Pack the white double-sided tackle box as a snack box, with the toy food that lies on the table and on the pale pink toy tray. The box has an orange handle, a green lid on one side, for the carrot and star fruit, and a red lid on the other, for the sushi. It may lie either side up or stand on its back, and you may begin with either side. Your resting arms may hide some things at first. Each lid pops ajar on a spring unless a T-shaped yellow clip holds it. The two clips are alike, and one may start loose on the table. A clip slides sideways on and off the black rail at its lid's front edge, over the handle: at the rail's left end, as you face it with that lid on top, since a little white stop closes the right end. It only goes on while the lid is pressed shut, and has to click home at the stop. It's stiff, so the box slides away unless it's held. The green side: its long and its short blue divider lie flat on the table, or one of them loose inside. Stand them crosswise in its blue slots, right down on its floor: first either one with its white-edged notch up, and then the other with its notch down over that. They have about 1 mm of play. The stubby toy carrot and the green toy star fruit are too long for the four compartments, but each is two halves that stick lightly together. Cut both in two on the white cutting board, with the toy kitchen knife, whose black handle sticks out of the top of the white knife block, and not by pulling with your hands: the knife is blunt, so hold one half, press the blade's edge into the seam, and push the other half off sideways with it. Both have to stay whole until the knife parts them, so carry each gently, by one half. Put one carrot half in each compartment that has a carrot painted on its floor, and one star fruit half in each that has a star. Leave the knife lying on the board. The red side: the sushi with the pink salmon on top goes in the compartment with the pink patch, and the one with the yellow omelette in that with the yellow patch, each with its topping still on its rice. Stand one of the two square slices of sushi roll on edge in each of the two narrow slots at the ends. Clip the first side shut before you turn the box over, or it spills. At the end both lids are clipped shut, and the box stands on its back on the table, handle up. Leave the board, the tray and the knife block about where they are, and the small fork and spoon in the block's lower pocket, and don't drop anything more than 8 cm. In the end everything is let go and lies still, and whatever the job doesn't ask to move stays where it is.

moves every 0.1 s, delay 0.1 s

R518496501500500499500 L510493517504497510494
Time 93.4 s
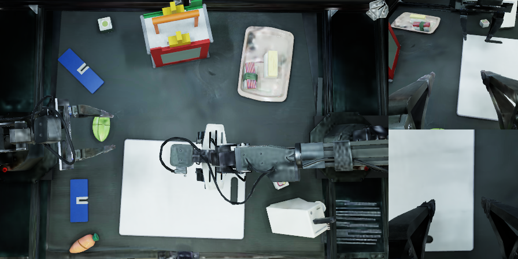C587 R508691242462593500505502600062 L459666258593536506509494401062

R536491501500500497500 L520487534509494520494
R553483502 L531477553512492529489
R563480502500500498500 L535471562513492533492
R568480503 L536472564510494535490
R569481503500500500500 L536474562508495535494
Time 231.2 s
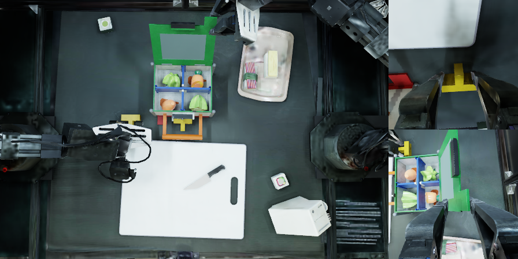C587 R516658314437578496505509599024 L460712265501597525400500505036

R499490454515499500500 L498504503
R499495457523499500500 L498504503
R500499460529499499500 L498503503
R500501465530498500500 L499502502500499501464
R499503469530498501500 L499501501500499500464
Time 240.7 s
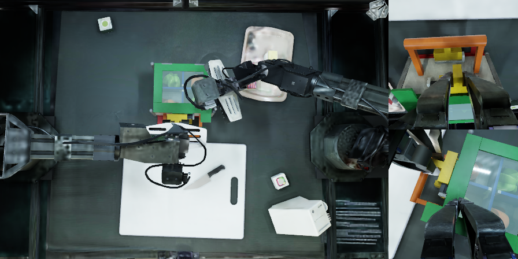C587 R507687275436574479469500595000 L495693263501597524400500504011

R502508503 L505500501
R502508502 L505500501
R502508502 L506500501
R502508503 L506500501
R502508503 L506500500
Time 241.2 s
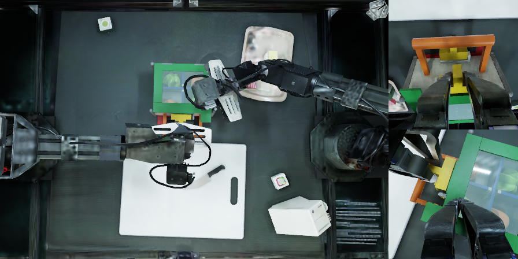C587 R507687275436574479469500595000 L498693263501597524400500504011

R502508503 L506499501
R502508502 L507500500
R502508503 L500500500
R502508503 L500500500500500500490
R502508503
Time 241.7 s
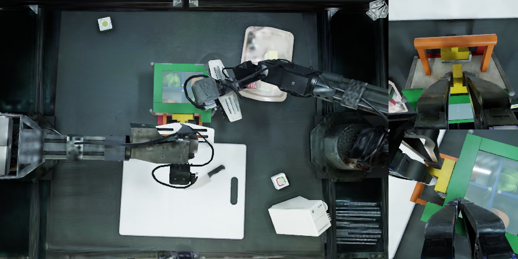C587 R507687275436574479469500595000 L498693263499597524400498503011

R502508503
R502508503
R502498503 L501499500500500500521
R502488503 L500500500500500500521
R503480503501499499514 L500500500500500500516
R501471503501499501505
R511468501501500502500
R522468498501500502500
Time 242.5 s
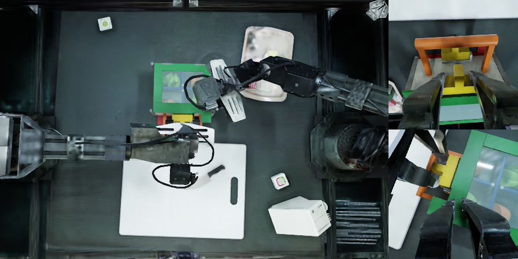C587 R510684274440577478468502595004 L498694263499597524400498504031

R542475493500499501513 L500487496
R558482488499499500514 L500474493
R566487486499500501518 L500467483503495497500
R567488484500501502510 L500464474506491494500
R560490485501503503512 L500468459510483488500
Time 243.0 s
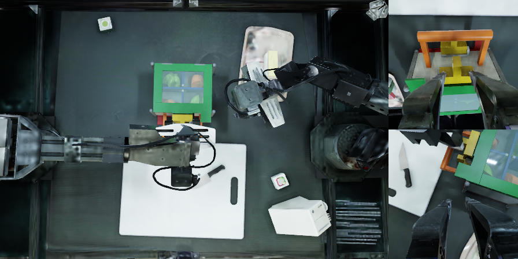C587 R532676269441577476467503594020 L498687262498596526400499498031

R553492485502503504508 L501471449513477482500
R531496492501502504500 L501475444514474477500
R512498497 L500477444513474475500
L500487457513472474500
R498498501 L500498470513470474500
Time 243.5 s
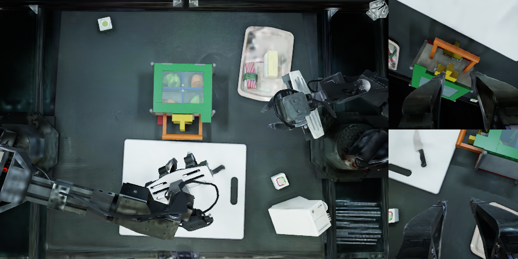C587 R549673264438576479469500595030 L498678240511589545413530462031

R497498502 L500517494516466475500
R497499502 L500527513517463476500
R497499502 L500535528519463475500
R498499501 L499539535520464474500
L499537535519470476500
